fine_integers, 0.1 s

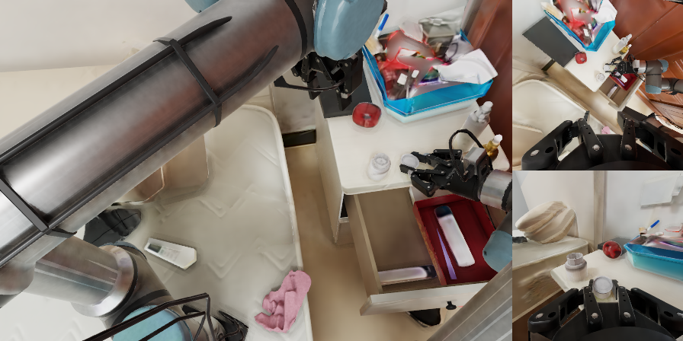R 562 -93 15, 39 82 -42, 91 -42 0, 42. L 458 91 316, -10 -22 -97, -41 -88 25, 61. Camera 66 5 752, 43 31 -85, 35 -92 -16
56245,-9312,1537,-18973,-12076,-12148,4166,45828,9104,31594,28281,-6351,-788,6145

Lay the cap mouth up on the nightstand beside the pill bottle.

56125,-9554,1861,-18986,-12097,-12150,5968,45830,9111,31592,28280,-6347,-789,6206
